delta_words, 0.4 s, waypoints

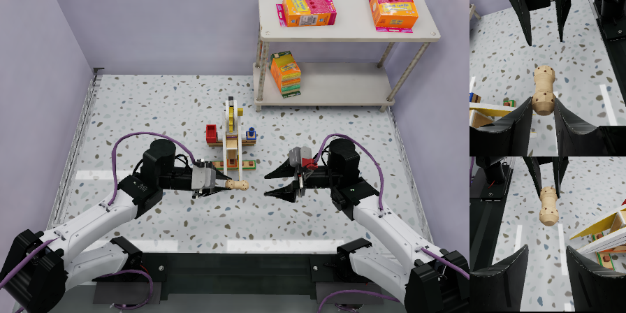R 92 765 350, -99 13 2, 2 -4 100, 43. L -16 768 351, 98 22 3, -3 26 -96, 26. Camera 961, 0 87 49, 100 -1 0

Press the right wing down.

R left 17 down 18 away 9 tipaway 6 cw 1 tipright 4 close 43 L left 3 up 39 away 20 tipaway 6 ccw 1 tipright 4 close 26
